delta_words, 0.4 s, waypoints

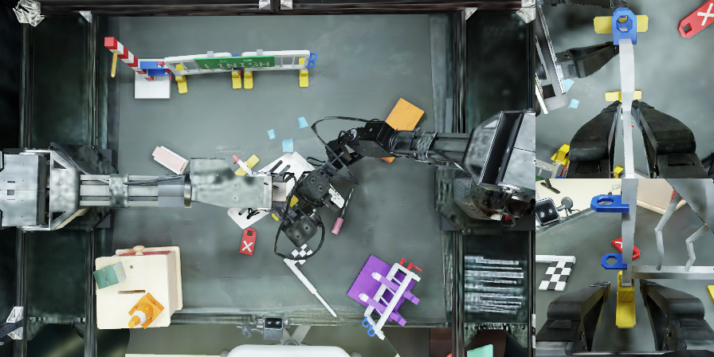R 21 801 -50, -65 41 -64, -70 -1 72, 31. L -26 721 -3, 0 100 0, -71 0 -70, 8. Camera 853, -3 100 2, 100 3 0

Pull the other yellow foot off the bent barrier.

R down 8 tipright 1 close 31 L right 0 tipaway 0 close 8
